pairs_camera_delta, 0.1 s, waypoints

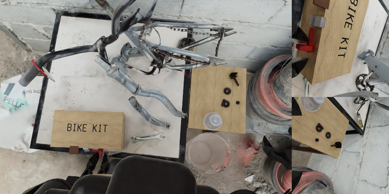R 466 123 874, -24 -64 73, 95 -29 6, 94. L -174 234 938, 18 -68 71, 96 -3 -27, 29. Camera 1051, 0 -22 -98

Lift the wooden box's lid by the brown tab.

L: position x=-7 y=+5 z=-4 rotation rx=-0.2 ry=-0.2 rz=+0.2 grip=-1
